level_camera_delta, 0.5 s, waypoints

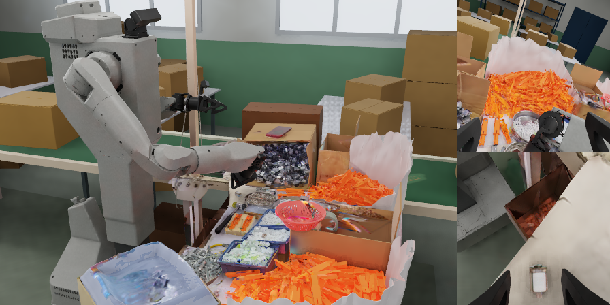R 38 832 1861, -36 82 45, 78 1 62, 44. L -32 497 1944, 94 0 -35, -33 -34 -88, 89. Camera 886, 0 34 94, 100 0 0

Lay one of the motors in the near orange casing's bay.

R508526502500497500501 L500500500500500500499
